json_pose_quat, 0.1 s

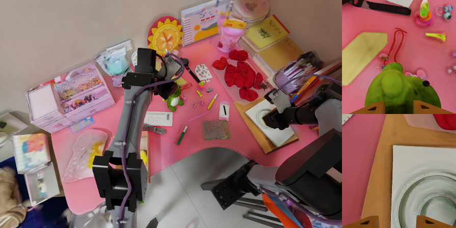R 141 -441 93, 44 2 -90, 6 -100 0, 21. L 437 -192 126, 13 -67 -74, -97 -23 4, 15. Camera 115 10 702, 34 -21 -92, -52 -85 0
{"right": {"position": [0.141, -0.441, 0.093], "rotation": [0.005, -0.974, -0.029, -0.227], "gripper": 0.021}, "left": {"position": [0.437, -0.192, 0.126], "rotation": [0.239, 0.735, -0.572, 0.275], "gripper": 0.015}}

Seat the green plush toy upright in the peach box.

{"right": {"gripper": 0.022}, "left": {"position": [0.436, -0.191, 0.125], "gripper": 0.009}}
